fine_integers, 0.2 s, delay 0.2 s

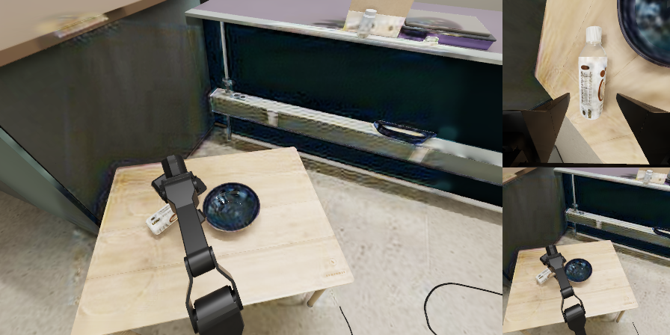R 512 240 105, 36 36 -86, -61 -62 -50, 72. Camera 122 29 738, 65 -5 -76, -5 -100 2
51248,23974,10456,-24432,10032,-2782,7239

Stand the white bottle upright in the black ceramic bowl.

52991,26277,5424,-24427,10028,-2739,7427
